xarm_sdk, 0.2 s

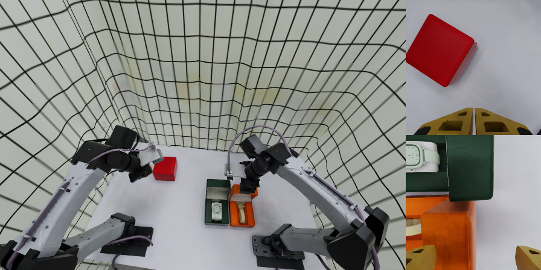R 195 -144 177, 8 26 -96, 100 0 9, 58. L 193 226 225, 32 -32 -89, -83 -55 -11, 0. Camera -110 7 793, 66 3 -75, 6 -100 2
right.set_servo_cartesian([195.5, -144.3, 176.7, 174.9, -15.0, 91.1])
right.set_gripper_position(521)
left.set_servo_cartesian([193.5, 225.7, 225.5, -173.2, -26.2, -59.4])
left.set_gripper_position(0)

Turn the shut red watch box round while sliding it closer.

right.set_servo_cartesian([213.6, -99.7, 189.2, 176.1, -22.5, 91.3])
right.set_gripper_position(424)
left.set_servo_cartesian([210.4, 237.1, 211.0, -173.3, -27.2, -69.2])
